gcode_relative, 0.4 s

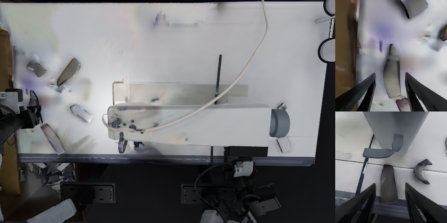R 170 -309 35, 64 8 -76, 14 -99 0, 58. L 328 409 32, 26 2 -97, 7 -100 0, 58. Camera 480 -88 857, -19 2 -98, 0 -100 -2

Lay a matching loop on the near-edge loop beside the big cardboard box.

T1 G91 G1 X0.7 Y-0.2 Z0.2 A-0.1 B-0.3 C0.2 S57.5
T2 G91 G1 X-3.0 Y-1.9 Z-10.3 A-0.3 B0.2 C1.4 S57.6
